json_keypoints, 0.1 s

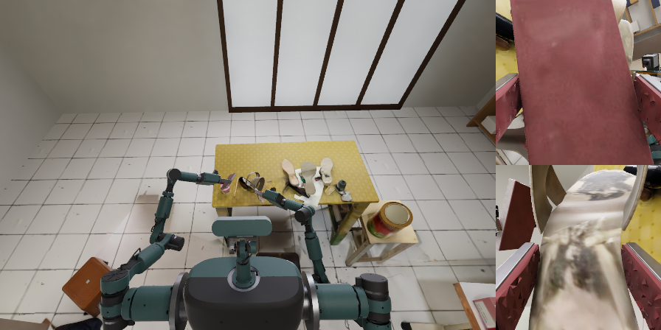R 527 -69 160, 54 77 -33, 14 -47 -87, 44. L 583 106 192, 15 -88 -45, -43 -47 77, 59. Camera -114 -27 1198, 63 1 -78, 0 -100 -2
{"right": {"points": [461.3, -161.9, 198.8, 522.1, -54.3, 187.4, 531.1, -84.1, 131.9]}, "left": {"points": [565.3, 211.0, 246.4, 566.2, 87.0, 222.5, 599.7, 124.1, 161.5]}}

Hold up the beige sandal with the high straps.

{"right": {"points": [457.9, -165.2, 199.5, 516.3, -62.3, 176.8, 519.2, -70.0, 158.6]}, "left": {"points": [565.4, 211.1, 246.4, 574.5, 96.2, 207.5, 591.6, 115.1, 176.4]}}
